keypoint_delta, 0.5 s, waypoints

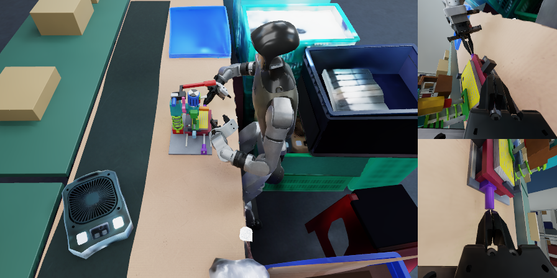R -13 919 926, -56 49 -67, -66 -75 0, 0. L 31 906 772, -8 49 87, 54 76 -37, 0. Camera 948, 0 79 61, 100 0 0

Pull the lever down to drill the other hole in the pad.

R500500498502500499502500499 L500500500
